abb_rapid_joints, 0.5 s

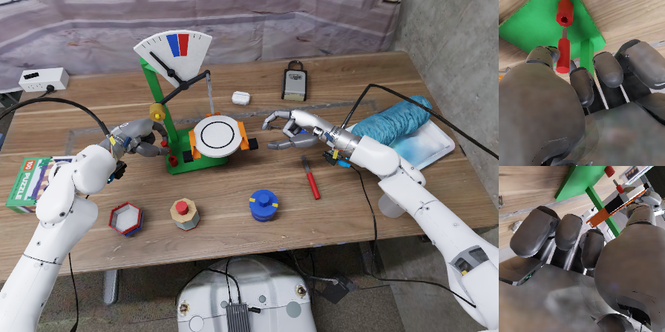R joints -41 -45 -29 -73 13 38 24, 546 -115 153, -9 90 -42, -99 -10 -1, 46, tips -48 -137 237, -46 -193 238, -14 -136 142, 7 -136 145, 23 -142 130. L joints 49 39 18 -109 33 16 -30, 588 164 104, 9 -41 -91, 98 19 1, 12, tips -33 153 227, -34 176 229, -12 139 144, 10 141 147, 28 145 133. Camera 98 -4 788, 50 -7 -86, -13 -99 0
T_ROB_R: MoveAbsJ [-41.1,-44.7,-29.5,-72.5,13.0,38.4,23.8], vmax, fine, tool0;
T_ROB_R: g_MoveTo 46.3;
T_ROB_R: Set_thumb [-48.4,-136.8,237.4];
T_ROB_R: Set_index [-46.0,-193.4,238.0];
T_ROB_R: Set_middle [-14.3,-136.1,142.0];
T_ROB_R: Set_ring [7.4,-135.8,145.2];
T_ROB_R: Set_little [23.1,-141.5,129.7];
T_ROB_L: MoveAbsJ [48.7,39.3,17.6,-108.5,33.0,16.2,-30.4], vmax, fine, tool0;
T_ROB_L: g_MoveTo 12.0;
T_ROB_L: Set_thumb [-33.1,152.7,227.1];
T_ROB_L: Set_index [-33.8,175.5,228.8];
T_ROB_L: Set_middle [-12.2,138.8,144.4];
T_ROB_L: Set_ring [10.1,140.6,147.0];
T_ROB_L: Set_little [28.4,144.6,133.1];

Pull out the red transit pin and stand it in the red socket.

T_ROB_R: g_MoveTo 47.5;
T_ROB_R: Set_thumb [-48.4,-137.1,237.4];
T_ROB_R: Set_index [-46.0,-193.3,238.0];
T_ROB_R: Set_middle [-14.3,-136.2,141.9];
T_ROB_L: MoveAbsJ [46.6,39.2,21.3,-109.6,37.3,20.3,-33.6], vmax, fine, tool0;
T_ROB_L: g_MoveTo 0.0;
T_ROB_L: Set_thumb [-33.2,152.5,227.3];
T_ROB_L: Set_index [-33.8,175.6,228.8];
